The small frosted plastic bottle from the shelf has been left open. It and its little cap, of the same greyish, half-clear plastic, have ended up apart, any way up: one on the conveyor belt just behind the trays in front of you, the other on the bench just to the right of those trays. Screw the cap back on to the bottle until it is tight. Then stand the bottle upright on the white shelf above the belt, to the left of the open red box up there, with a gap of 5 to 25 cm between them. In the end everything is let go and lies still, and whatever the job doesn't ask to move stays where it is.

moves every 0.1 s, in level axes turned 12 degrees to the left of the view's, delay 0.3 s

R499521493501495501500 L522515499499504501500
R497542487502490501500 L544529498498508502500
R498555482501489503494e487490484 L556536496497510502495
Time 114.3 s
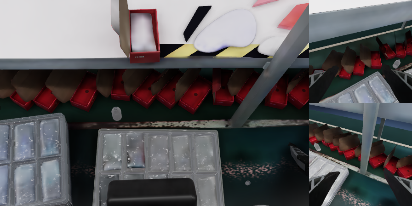C555 R604571270482559579597500523082e571572167 L410569333542558570586501449083e384556211

R497554482501488503494e495484483 L555535496497510502495e492492511
R497556481499489503494 L556535496497510502495e489488517
R497555482500489503500 L556538495496511503500
R497554483501488502495e512490498 L554537496496511503500
R498554483501488502500e519487499 L552536499497510502500
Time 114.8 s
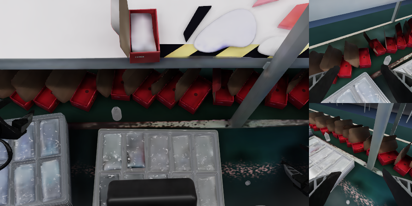C555 R602594263465556575590499543076e567569163 L434585332549562562578502437078e383555216

R497555481500488502495 L548537502498509502495
R496554482500489503500 L544538503498508502495
R497550488501490502500e523498513 L540538507498508503494
R498547491501491502500e526496515 L538538510499507503500
R497545492499493502495 L535535516501506502495
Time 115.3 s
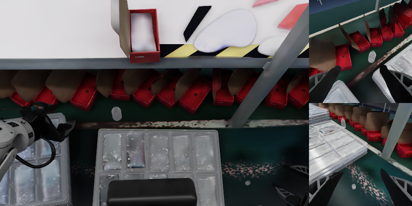C555 R600621254447552567578499562069e574568165 L460606331555567550567500426072e380553232

R497542496499495502495 L537535516500505500500
R498539500500495501495e518506523 L536537516499505499495
R498538501501495501500e519504525 L536539515499505500500
R499523499 L522522510
R499508500 L511504504
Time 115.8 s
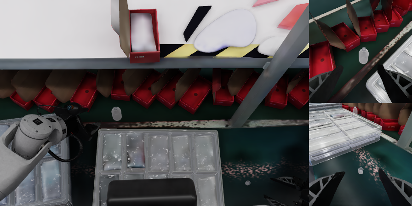C555 R599641252439550561570500571064e582570173 L475625335557570542559501419066e387563246

L501498503
hold
hold
hold
hold
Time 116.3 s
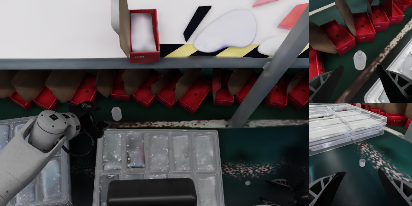C555 R599648252436550559568500574062e586571179 L482633338558571540556501417063e394571252

R494505507500500500485 L507514503499504500500
R488510513500500500486 L513528505499509501500
R484512515500500500478 L514527507499506501500
R485512515500500500485e505498504 L512518509500502501500
R487510512500500500488e509495504 L513513507
R489509506499499500495 L512512506
R491507504499499500495 L512512507500501499495
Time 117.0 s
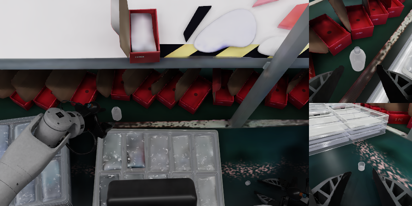C555 R595652257437550559568499573039e585573180 L486642340560572535550500413063e399574256

R493505505 L512512507500500499495
R496502503 L507507504
R498501501 L503502501
hold
hold
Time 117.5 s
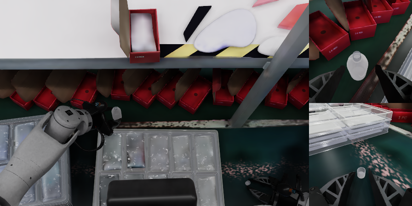C555 R590656260436550559568500574029e586572181 L492648343561571534549500413059e405578260

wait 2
R500501500500500500493 L500500502500500500490
R500500500500500500493 L501499502500500500490
L502499502500501500494
R500500499500500500477 L502500500499501500460
R500500499500500500478 L501500500499500500460
R500500500500500500488 L501500499500500500465
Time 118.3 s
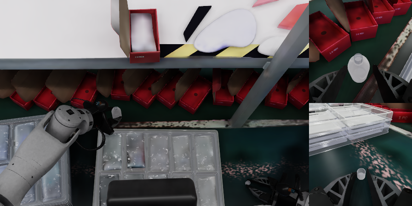C555 R590656261436550559568500574023e586572181 L492648344561571535549500413049e406578260

R500500500500500500488 L500500499500500500468
R500500500500500500488 L500500499500500500468
L500500499500500500468
hold
hold
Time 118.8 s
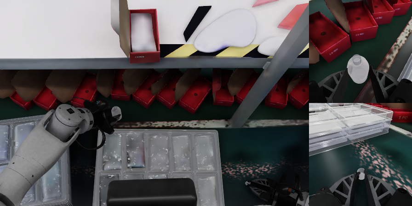C555 R590656260436550559568500574013e587570180 L493648344561572534549500413034e406578260

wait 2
R500499500491500490490 L499486499
R500498499481500480490 L499472497501501501490
R499497497474499471490 L499463498503501501490
R497497495471498468490 L499463497503501501490
R496497496470497467490 L500466494503502500490
R494499498472497470490 L501468493503502501490
R494499501482498481490 L500482496
R494499502484498483490 L504486492503501500490
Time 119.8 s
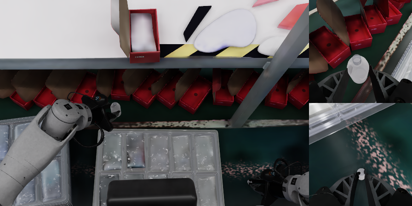C555 R592656260469590530569500572013e593558175 L492634342560572535547503412034e402575259

R499502500479499478490 L505485486504502501490
R498501503482498481490 L510488476505503502490
R498501505487499486490 L512492474506503502490
R497501505493501492516e479537510 L515498468506504502490
R496500504497501496516e488519506 L515501466506504503490
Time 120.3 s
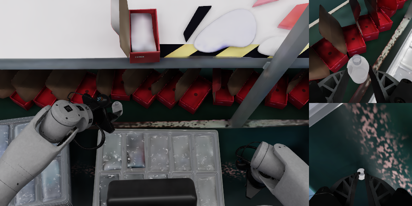C555 R592656258511599490567500574013e603558192 L495623336560570539545511411034e398573256

R496499503504501505513 L516502463506505503490
R500497501510500511500 L517501464506505502490
R502498498519501520500 L517501465506504502490
R501500497525501528500 L517501465506504503490
R506500493527503530500 L518500464506504502490
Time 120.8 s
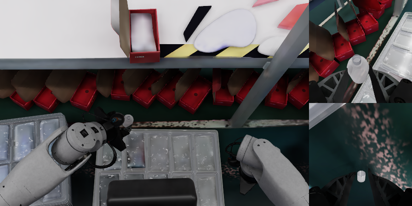C555 R591656260510599491567500575027e594569191 L502622321559568543538524411034e396574250

R509501493527504530500 L518500464506504502490
R508502494526504529500 L518501464505505502490e502504495
R507503496524503527500 L518500464506505502490e504505496
R506503498518502520500e503510514 L517499466507504502490
R506503500512502514500e508506515 L519499464506504502490
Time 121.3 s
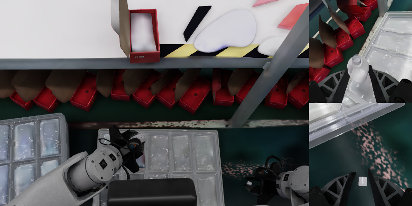C555 R589655261462586534566500575027e581570173 L509622306559566547531536412034e397576245

R503502500506501507500 L512500477502503501490
R502502500 L506500491
hold
hold
hold
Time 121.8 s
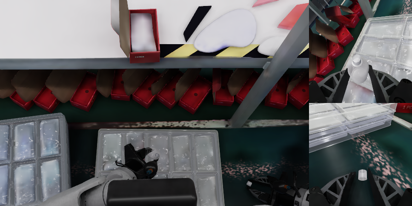C555 R590656260442562553568499574027e580574177 L515622292559563550525544414034e399579243

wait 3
R501500500
R502500500
R502500499
R502500498e509493500
R503500498e511491500
R502502494
R500502496
R500501497499500501472
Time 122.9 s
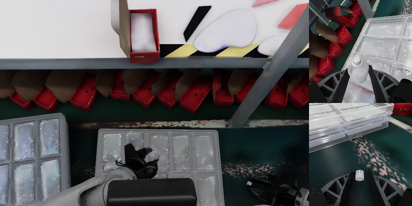C555 R592655260443561555568499573027e581573177 L516622293559563550525544414034e399579243

R500500498499499501472
R500500499499499500485
R500500500500500500488
R499501500500500500488
R499501499500500500488
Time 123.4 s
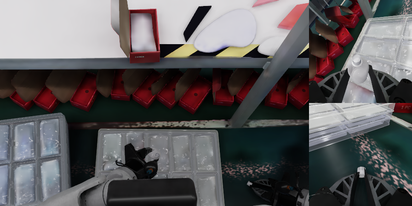C555 R592655259442561554568500573013e583572177 L516622293559563550525544414034e399579243

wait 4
R499479501506503502490 L503499506503502500490
R497459503511506505490 L506498513505505501490
R497449503521514512490 L507498517506506502490
R497448504529520518490 L506497518506506502490
R493456504526522524490e467509487 L507498517506506502490
R490460509523522528490e469509492 L506498518506506501490
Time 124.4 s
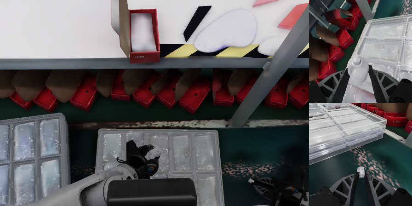C555 R591644261443550565573495568013e579571172 L518622296561562549521548415034e400578246

R476469516516519532490 L507498518506506501490
R467476522510517535490 L506498518507506502490
R461476529502512535490 L506498517507506502490
R458479530496508535490 L507498517506506502490
R456478531487504531490 L507498518506506501490
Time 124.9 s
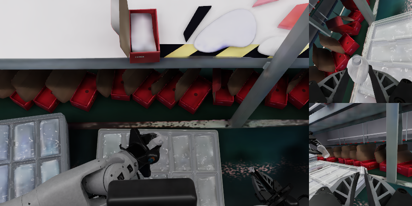C555 R583622268469491595592521532013e559575165 L522621305566558548509558419033e401577255

R455479531481500528490 L508497518506506501490
R454476530475495520490 L507498517506506502490
R454477530470491515490 L508497517506506501490e506500508
R454473530467488507490 L507498517506506501490e506501508
R455473530466486501490e513531528 L506498518506505501490
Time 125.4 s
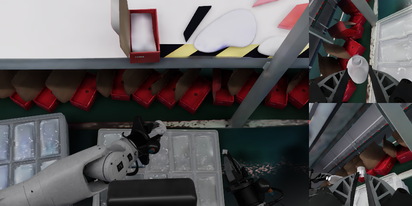C555 R565615282481503598572569512013e547572160 L525620312570555547500565424033e403575261

R456469533466485493490e513563567 L504498512504503501490
R456469536465483488490e558567610 L501499504
R447470536459478481490e609544661 L500500499
R437470535450471473490e654491719 L500501498
R440482523442465464490e663432748
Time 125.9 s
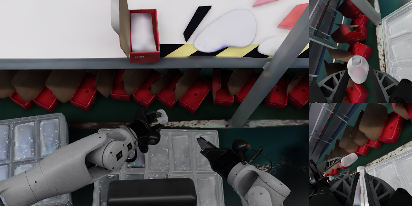C555 R546608297466553578563574477013e557578173 L528618319573552545493571430033e405575265

R456504502433462452490e640375758
R490534482439470448490e607369709
R525556474446480447490e578374660
R548556471454489451490e556388615 L502499499
R553545471465495461490e536411574 L505494499
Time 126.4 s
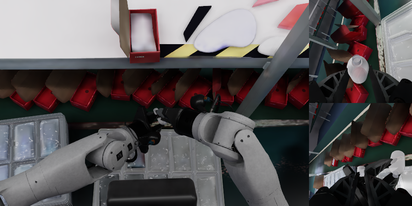C555 R514594316447567552570569483013e582585212 L527619319572552545493571430033e405575265

R500500500500500500490 L500500500500500500490
R500500500500500500490 L500500500
R499511488494499498490
R495504496497498499490
hold
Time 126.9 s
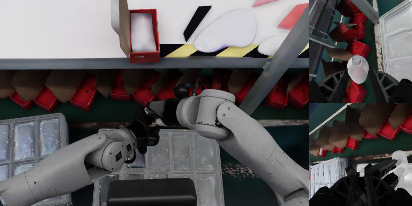C555 R514597317452576544577560480013e593574231 L527620319572553545492570429033e405575264

Re488513498
Re488513498
hold
hold
hold
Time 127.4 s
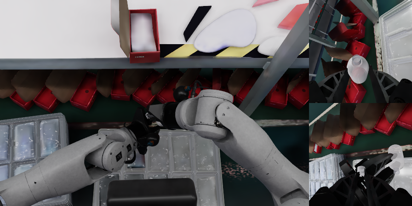C555 R514599315453578541579558479013e592575231 L527620319571554545492570429033e405575264

hold
hold
hold
hold
R505499499499499499490
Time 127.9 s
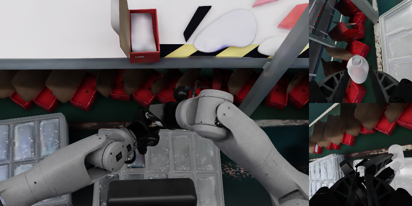C555 R513599315453578541578558479013e591576231 L527620319571554545492570429033e405575264

R511498498498499498490
R516497500498500496490
R517498502498501496490e516481505
R517499500497500495490e519477507
R519502498496499493490
R515501499497500494490
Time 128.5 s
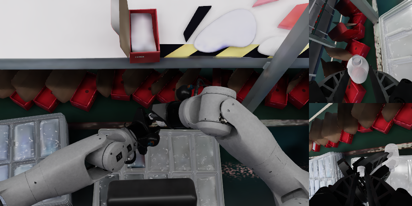C555 R516598313453580537580556478013e593574232 L527620318571554545492570429033e405575264

R512504496496500493490e509484509
R509507491494499492490e509481513
R508505495496499493490
R507504496496499494490
R507505494495499493490e503486512
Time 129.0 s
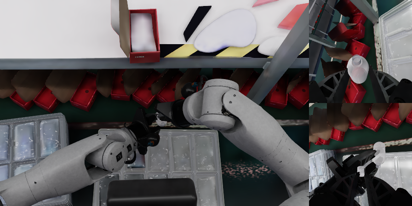C555 R522599311461587530585547475013e599565235 L527620318571554545492570429033e405575264

R505505495496500494490e505483512
R507504496496500493490
R506505494496499494490
R504504495496499494490e502488510
R504504497497499496490e504484509
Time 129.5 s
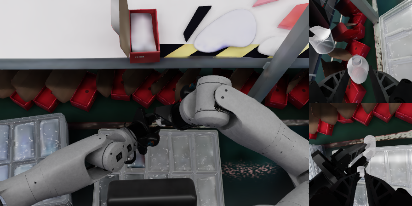C555 R524602306471593520590534473013e601558241 L527620318571554545492570429033e405575264

R505503502499499496490
R504506502499500497490
R501506502499500497490e501490507
R502506502499500497490e502485508
R504503503
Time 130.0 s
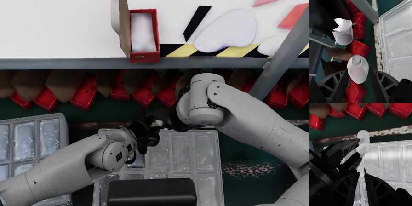C555 R525604305475596515592528473013e601554245 L527620318571554545492570429033e405575264

R503503503
R501503504
R501503504e502488506
R501503503e503485506
R504502504
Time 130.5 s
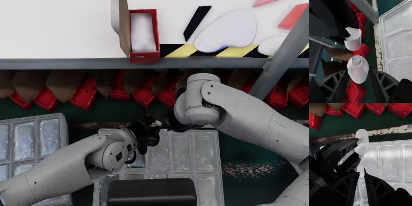C555 R525606305477596514593526472013e602550247 L527620318571554545492570429033e405575264

R502502504
R501502503
R501502503e500492505
R501502503e500490505
R503502504
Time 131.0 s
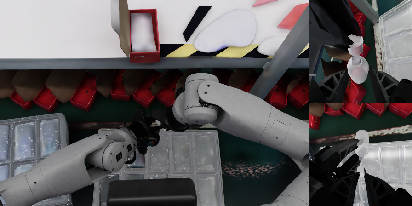C555 R525608306477596514592526472013e602547249 L527620318571554545492570429033e405575264

R501502504
R500502504
R501502504
R501502503e500493504
R501502502e500492504
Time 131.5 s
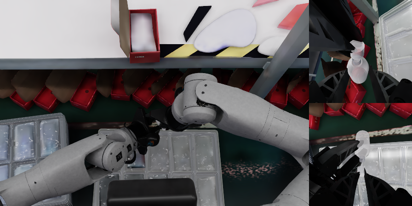C555 R524609307477596514593526472013e602544250 L527620318571554545492570429033e405575264

R503500502
R502500502
R502500502
R501500502
hold
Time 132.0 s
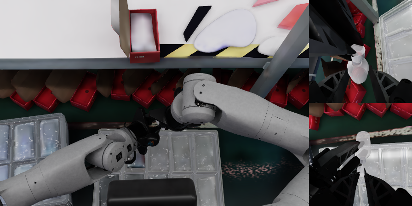C555 R524610307477596514593526472013e602543251 L527620318571554545492570429033e405575264

hold
hold
hold
hold
R501501500
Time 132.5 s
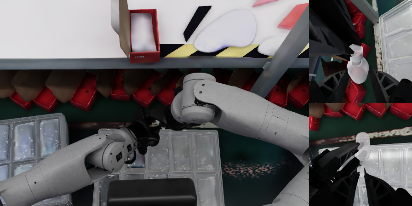C555 R524610308478596514593525473013e602543251 L527620318571554545492570429033e405575264

R501502501499500500490
R501502501498500500490
R500502501
R500502501498500501490
R500502501
R500502502e500494503
R499502502e500494503
R500502502
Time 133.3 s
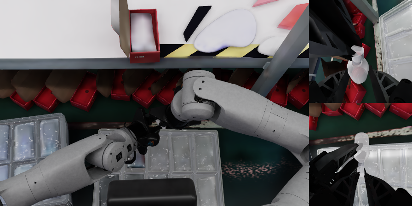C555 R525611308478597512593525472013e602543252 L527620318571554545492570429033e405575264

R500502501
R500503501
R500503501
R500503501
R500503501
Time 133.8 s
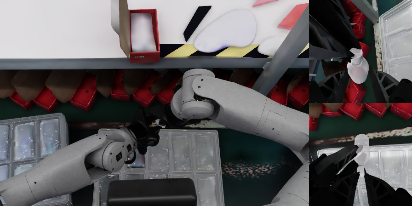C555 R525612309477597512593525472013e601542253 L527621319571554545492570429033e405575264

R500503501
R499503501
R499503501
R500503500
R500503501
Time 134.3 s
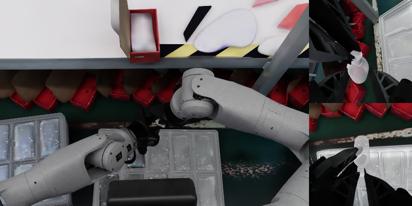C555 R525612310477597512593525472013e601542253 L527621319571554545492570429033e405575264

R500500500
hold
hold
hold
R500500500500506506490
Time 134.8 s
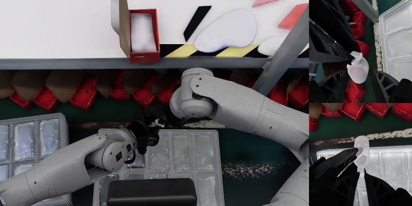C555 R525613311477597511593525472013e602543252 L526621319571554545492570429033e405575264

R500500501500512512490
R500500500500515514490
R500500500500515514490
R500500499500515514490
R500500499500515514490e509510472
R499500499501515514490e507510472
R499500500500515514490
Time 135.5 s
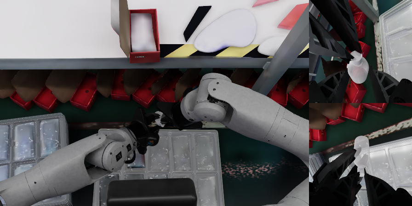C555 R524612311459589519575545451013e606544242 L526621319571554545492570429033e405575264

R499500499500515514490
R499500499500515514490
R499499499500515514490
R499499499500515514490
R498499499501515514490e502506477
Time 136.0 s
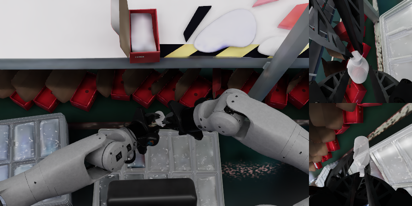C555 R525612311446577533546560435013e610546229 L526620319571554545492570429033e405575264

R498499499501514514490e501507478
R498499499500514515490
R498499499500515515490
R498499499500509509490
R498499499500502502490
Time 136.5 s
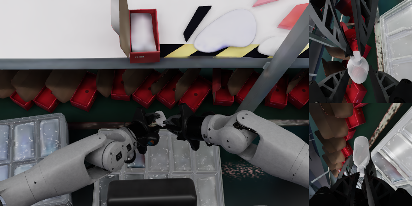C555 R525612311440564548514567428013e611547220 L527620319571553545492570429033e405575264

R498499499
R498498500
R500500500
hold
hold
